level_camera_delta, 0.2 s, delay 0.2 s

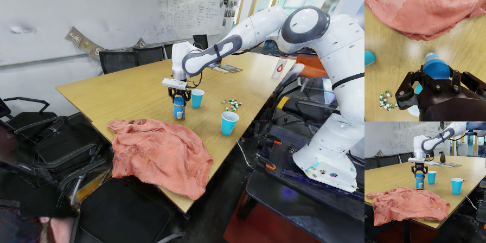R 0 457 767, 1 100 -2, -91 2 41, 75. Camera 565, 2 61 79, 100 -4 0

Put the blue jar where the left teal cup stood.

R490507496502495501460
